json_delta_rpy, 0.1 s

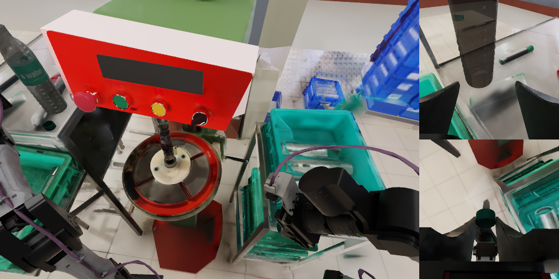R 115 -123 293, 29 46 -84, 85 -52 1, 29. L 385 725 415, 68 73 8, 73 -69 4, 86. Camera -48 70 805, 64 -1 -77, 2 -100 3

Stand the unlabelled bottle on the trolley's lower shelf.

{"right": {"position": {"x": 1.5, "y": 1.4, "z": 0.9}, "rotation": {"roll": -0.1, "pitch": -0.1, "yaw": -0.1}, "grip": 0.00}, "left": {"position": {"x": 0.6, "y": 3.1, "z": 0.8}, "rotation": {"roll": 0.4, "pitch": 0.1, "yaw": 0.4}, "grip": 1.00}}
